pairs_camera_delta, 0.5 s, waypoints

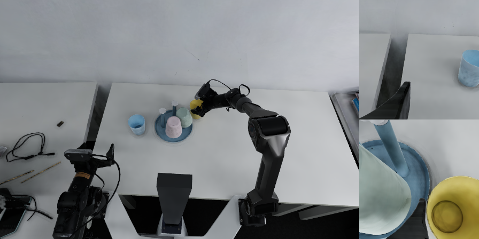R 87 -68 1000, -58 8 81, 54 -71 45, 75. L -309 105 799, 5 -64 77, 100 4 -4, 103. Camera 900, 2 -53 -85

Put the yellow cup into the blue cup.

R: position x=-17 y=-66 z=-115 rotation rx=+0.5 ry=-0.2 rz=-0.5 grip=-5
